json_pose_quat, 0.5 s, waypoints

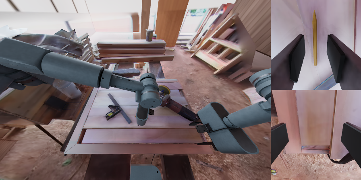R 454 -310 167, 0 0 -100, 100 0 0, 79. L 553 -39 132, 0 -1 -100, -98 21 0, 32. Base. Camera 376 1 602, 64 0 -77, 0 -100 0
{"right": {"position": [0.454, -0.310, 0.167], "rotation": [0.001, -0.707, -0.707, -0.001], "gripper": 0.079}, "left": {"position": [0.553, -0.039, 0.132], "rotation": [0.000, 0.628, -0.778, 0.003], "gripper": 0.032}, "base": [0.000, 0.000, 0.000]}

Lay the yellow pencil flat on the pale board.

{"right": {"position": [0.454, -0.310, 0.166], "rotation": [0.002, -0.707, -0.707, -0.002], "gripper": 0.078}, "left": {"position": [0.553, -0.037, 0.123], "rotation": [-0.002, 0.628, -0.778, 0.001], "gripper": 0.031}}
